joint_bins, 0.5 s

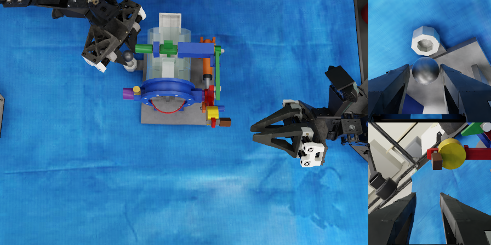R joints 19 4 78 18 -83 41, -45 -152 163, -3 100 1, 73 3 -68, 19. L joints 28 13 25 -18 46 -107, 142 107 58, -14 -20 -97, 84 -54 0, 24. Camera -168 -2 809, 21 -2 -98, 1 -100 2

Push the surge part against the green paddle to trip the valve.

128 128 128 128 128 128 82 131 132 74 162 183 172 0
